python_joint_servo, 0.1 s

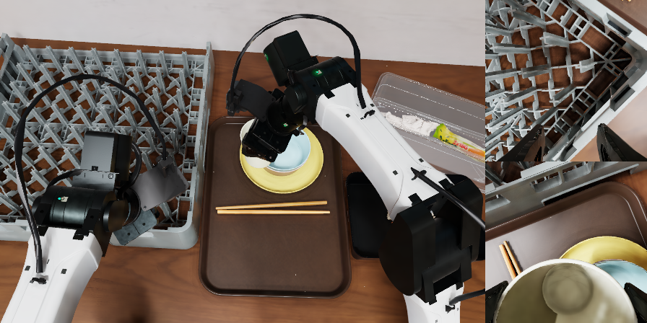R joints 31 127 120 -63 -18 -36, 420 48 163, 12 43 -90, 94 -34 -4, 74. L joints -3 66 53 -54 1 52, 265 238 176, 41 -1 -91, -74 -59 -32, 34. Camera 15 54 846, 46 2 -89, 7 -100 1
right.servo_j([0.546, 2.224, 2.092, -1.096, -0.313, -0.636])
right.gripper.move(0.074)
left.servo_j([-0.047, 1.152, 0.932, -0.936, 0.013, 0.910])
left.gripper.move(0.034)

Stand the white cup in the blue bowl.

right.servo_j([0.457, 2.265, 2.177, -1.133, -0.368, -0.755])
right.gripper.move(0.060)
